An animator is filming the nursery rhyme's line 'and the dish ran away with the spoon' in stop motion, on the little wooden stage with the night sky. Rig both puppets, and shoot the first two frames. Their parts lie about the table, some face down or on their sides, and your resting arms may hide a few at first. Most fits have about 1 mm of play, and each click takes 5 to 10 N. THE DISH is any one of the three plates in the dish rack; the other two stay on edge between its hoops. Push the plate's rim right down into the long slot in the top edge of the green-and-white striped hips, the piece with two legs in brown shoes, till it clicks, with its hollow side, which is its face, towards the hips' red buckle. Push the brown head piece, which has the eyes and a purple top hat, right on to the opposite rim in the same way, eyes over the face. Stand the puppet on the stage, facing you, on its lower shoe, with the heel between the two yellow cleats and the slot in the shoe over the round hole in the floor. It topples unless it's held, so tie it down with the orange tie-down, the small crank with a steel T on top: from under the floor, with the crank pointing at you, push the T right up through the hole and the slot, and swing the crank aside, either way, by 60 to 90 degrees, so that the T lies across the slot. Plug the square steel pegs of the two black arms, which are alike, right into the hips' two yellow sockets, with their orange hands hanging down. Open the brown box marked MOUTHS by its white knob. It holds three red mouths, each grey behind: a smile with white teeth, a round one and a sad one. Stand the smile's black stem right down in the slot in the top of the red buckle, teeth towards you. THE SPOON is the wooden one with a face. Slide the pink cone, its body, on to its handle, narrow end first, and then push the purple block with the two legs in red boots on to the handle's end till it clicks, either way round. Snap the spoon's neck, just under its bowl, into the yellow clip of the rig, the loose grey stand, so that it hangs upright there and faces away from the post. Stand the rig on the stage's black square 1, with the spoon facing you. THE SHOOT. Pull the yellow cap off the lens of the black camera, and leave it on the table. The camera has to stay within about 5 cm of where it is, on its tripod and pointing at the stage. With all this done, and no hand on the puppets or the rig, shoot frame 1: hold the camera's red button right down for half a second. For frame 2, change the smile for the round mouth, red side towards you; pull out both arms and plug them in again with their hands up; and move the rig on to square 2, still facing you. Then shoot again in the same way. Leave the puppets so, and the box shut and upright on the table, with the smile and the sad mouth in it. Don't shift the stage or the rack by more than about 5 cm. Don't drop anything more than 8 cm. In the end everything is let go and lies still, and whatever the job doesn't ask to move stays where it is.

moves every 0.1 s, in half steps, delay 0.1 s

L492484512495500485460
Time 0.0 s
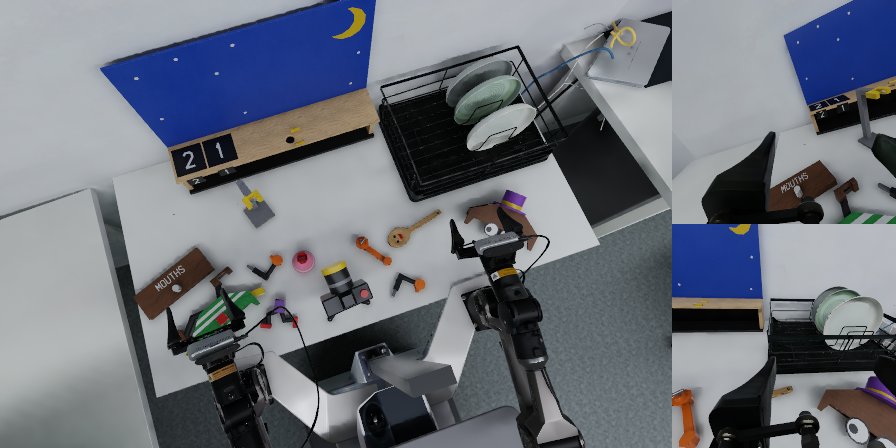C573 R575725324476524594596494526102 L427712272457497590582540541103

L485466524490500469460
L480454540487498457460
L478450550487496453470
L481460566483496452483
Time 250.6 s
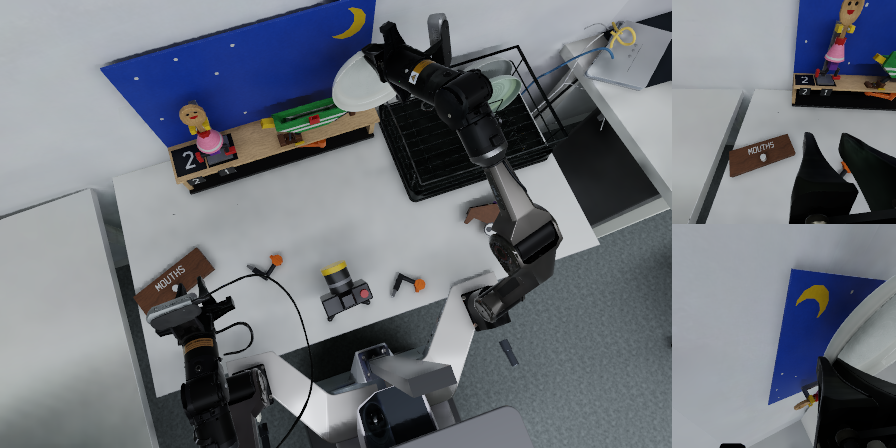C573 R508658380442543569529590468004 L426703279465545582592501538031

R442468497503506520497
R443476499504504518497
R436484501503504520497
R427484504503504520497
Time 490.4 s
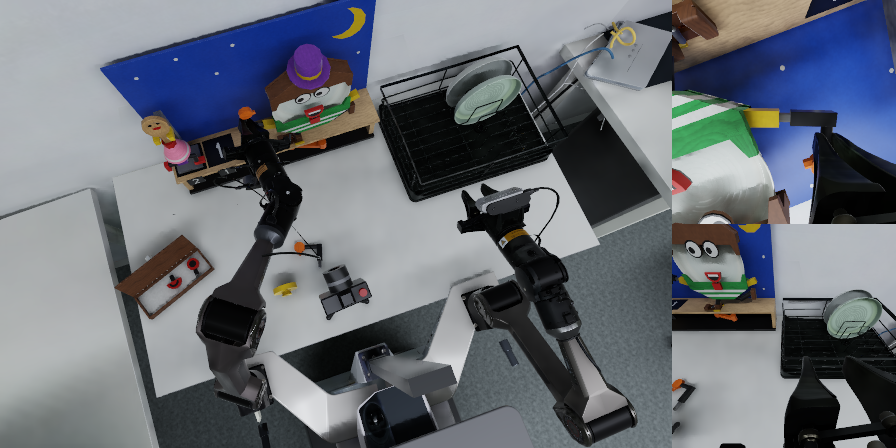C573 R567703330471547583594498534035 L445702367453518587416462462010

L497498497
L497498497
L497498497
L497498497
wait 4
L502500501
L506502502
L509504503
L513506507
L516506508
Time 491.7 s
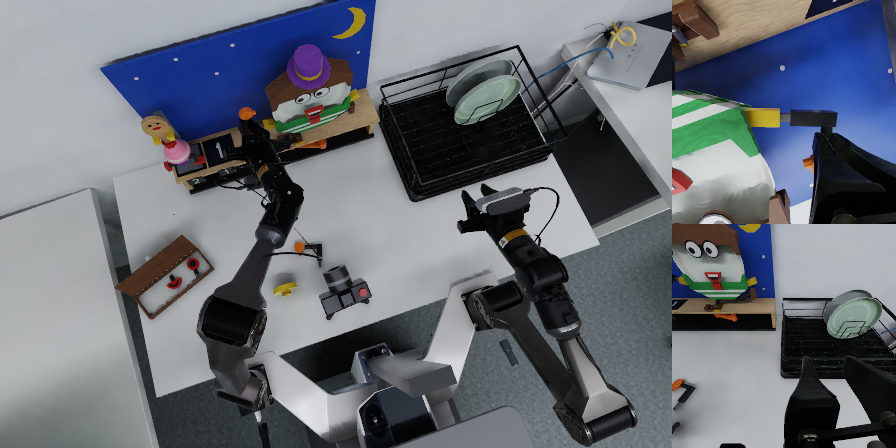C573 R567703330471547583594498534035 L445702366452518586416462461010

L520508509
L516506508
L510504508
L506504506
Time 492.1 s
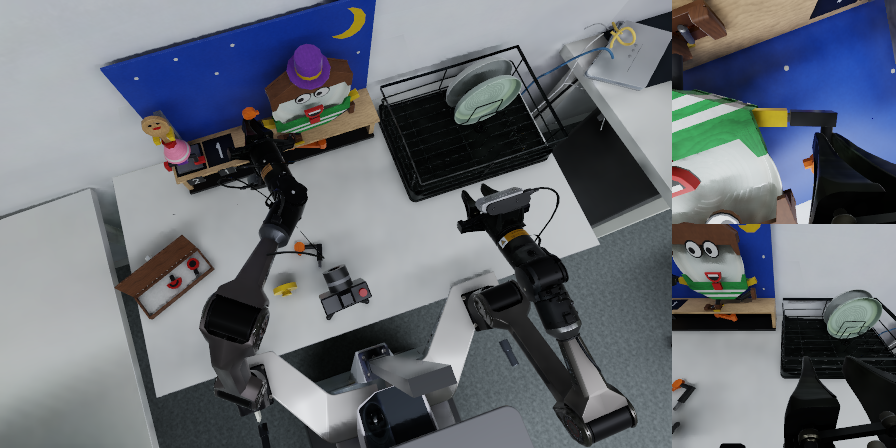C573 R567703330471547583594498534035 L447702367452518586416462461010

L507504505
L507502505
L506502506
L505502504
L503502503
hold
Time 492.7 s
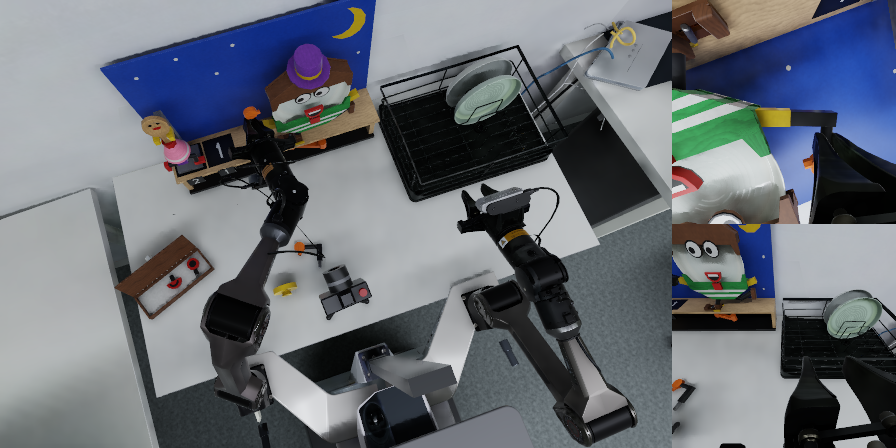C573 R567703330471547583594498534035 L447702367452518586416462461010

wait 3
R473498512492490493500 L498498499500500500526
R446498521484478484500 L494496498500498500526
R424504529478470478500 L509492475500498500520
R418512528475468474500 L520490454
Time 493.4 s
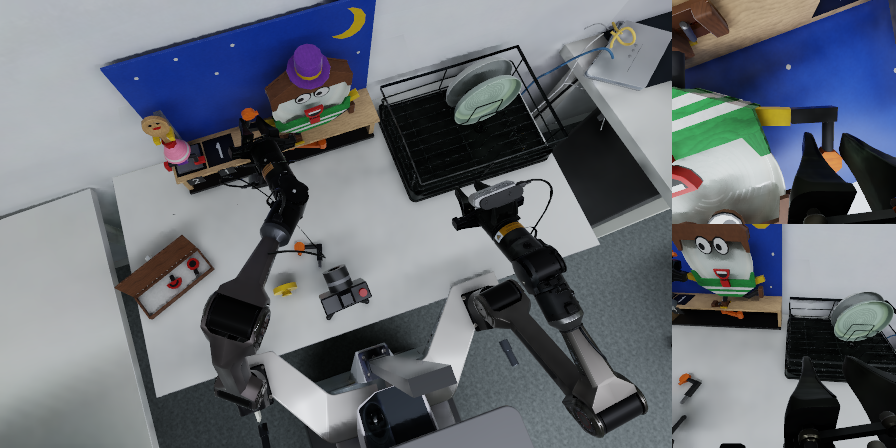C573 R560702333465553578590496543035 L448702367453518586416462461035

R442514520481478481500 L518490455
R442518516483478481500 L504476457500502506500
R432522512481476481500 L495466460500506513500
R439522510483478481500 L490468467500504513500
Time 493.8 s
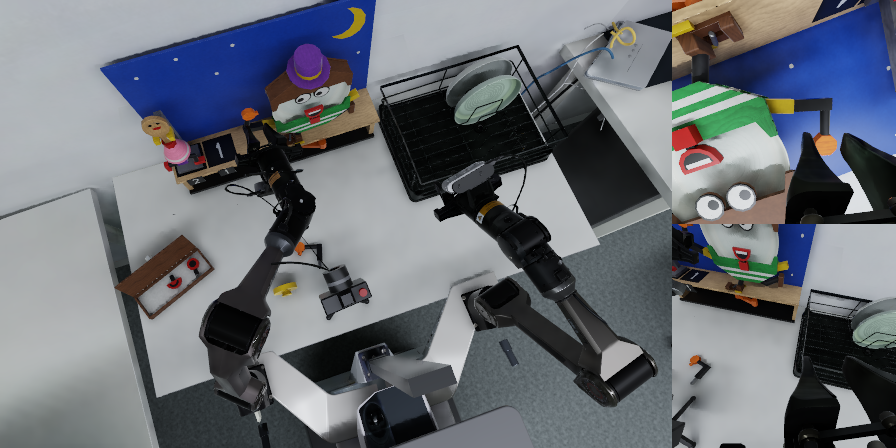C573 R550703336462563567583491556035 L451700361454518587416461463035

R436526507483476481500 L487458476499510521500
R428530507483474481500 L485450482499516527500
R435526505484476484500 L484454484499516527500
R432532502485476482500 L481452483498516531500
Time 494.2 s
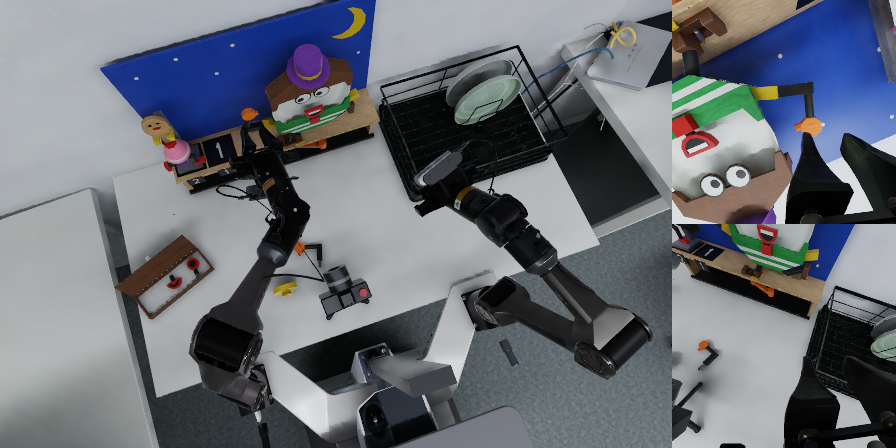C573 R540706338460571558574488566035 L451694358458514590417453468035

R427538498484474480500 L477452481497516533500
R434534496485476482500 L479458482495514532500
R432540493485476482500 L480458478497514533500
R428544488485474482500 L483460475496514535500
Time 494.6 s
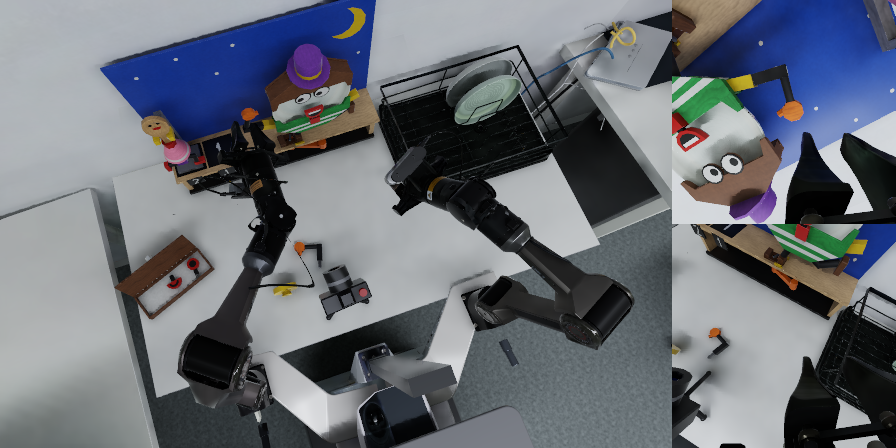C573 R528711339460579546562486577035 L448686356464508593424440476035

R430544488485476482500 L483464475494514534500
R430548482485474482500 L484466473494512534500
R431550480485474482500 L485468471496512537500
R432552476485474482500 L485470471496512535500
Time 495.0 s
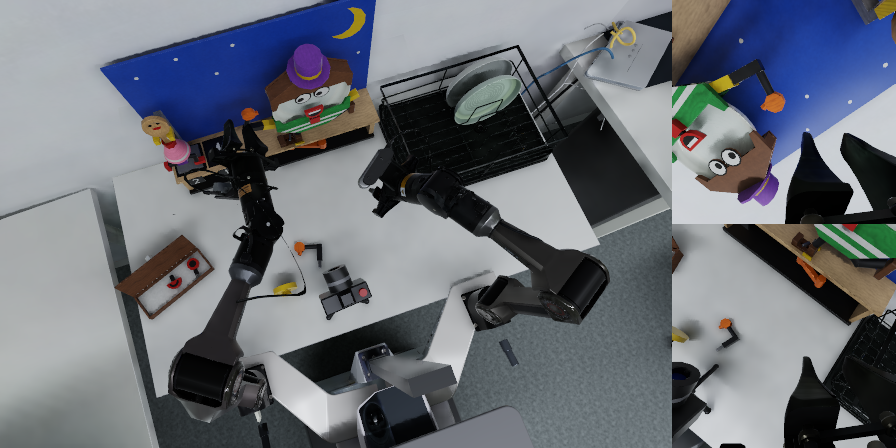C573 R517717338462585537551486585035 L446681353470505595432429483035

R433554472486474480500 L485472469494510534500
R434556471488474481500 L486476468494510536500
R435558469488474481500 L486478468494510536500
R439562464487474483500 L486482468494510536500
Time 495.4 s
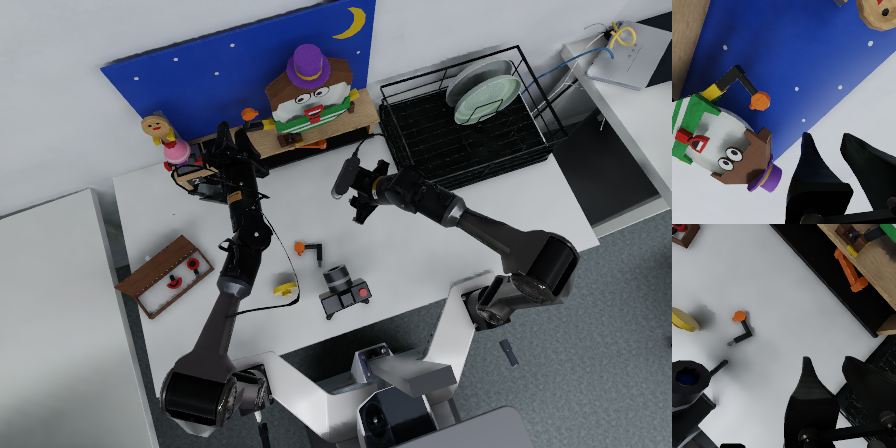C573 R504726334466591525535487593035 L445676348476502597446417489035

R440564460487474483500 L488482466494508536500
R443564457488474481500 L489484464494508536500
R463546468490482486500 L490490473495506528500
R465546467490482486500 L490494473495506528500
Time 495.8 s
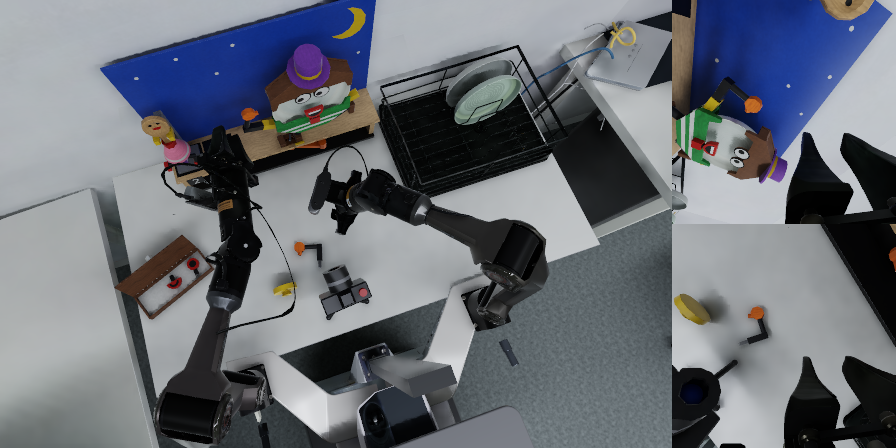C573 R496734329471594517522489597035 L444673344481501598459409493035

R463552461488480485500 L491496471494506530500
R455562454489476483500 L489494464493506533500
R469550462490482486500 L490496473495504526500
R472550458490482486500 L490496469495504528500
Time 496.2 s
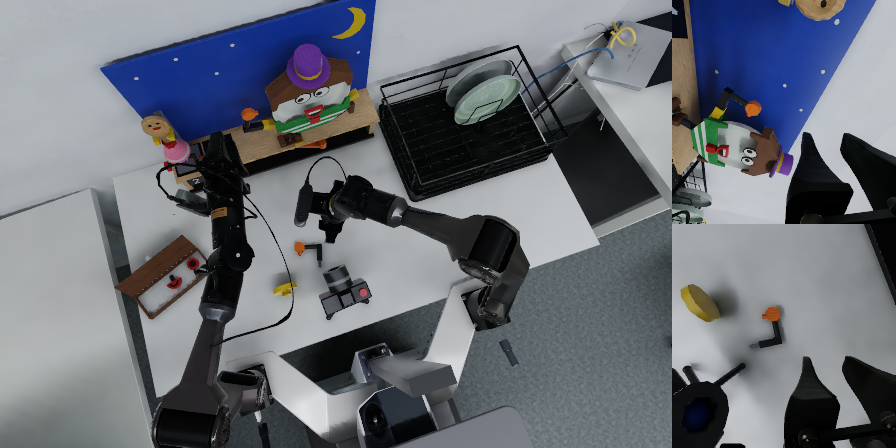C573 R489742324476596510511492599035 L443672341485502599471404497035

R471554456490482486500 L489500464493504533500
R472552458490482486500 L489500464493504533500
R475556455490482486500 L489502458492506540500
R476556453490482486500 L489504454490506545500
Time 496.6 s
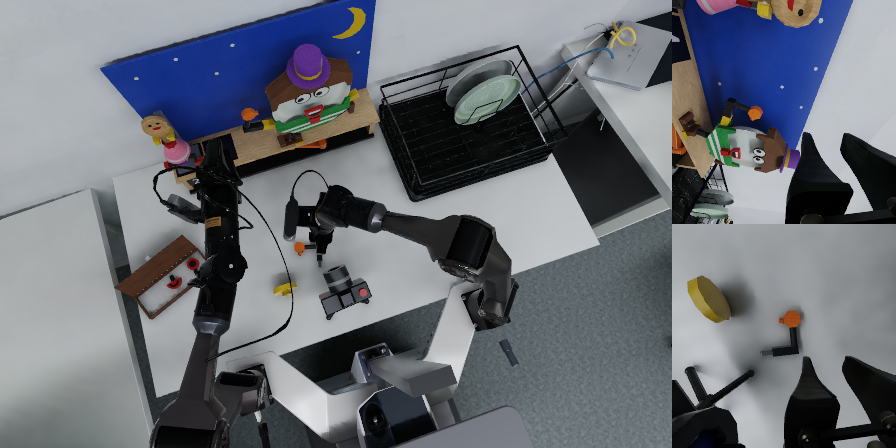C573 R484749319481598505501495600035 L443671336488502599486401501035

R487540466493486489500 L489510447487506550500
R495524477494492492500 L488512445486506552500
R502510488496496494500 L486514442486504552500
R505504493 L484516442487502550500
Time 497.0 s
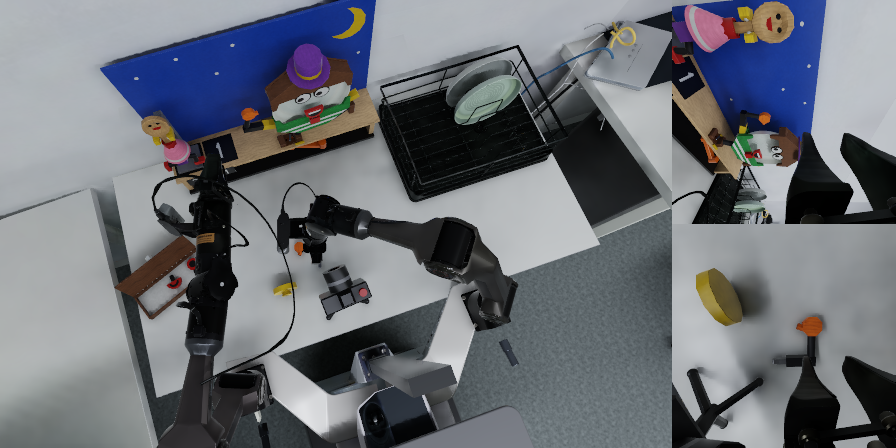C573 R480754314485599502493497600035 L441671327492506599515401507035

R506504494 L486524442484504552500
R507506492 L488532443482504551500
R506506494 L488536443480504552500
R503504497 L486538442480502552500
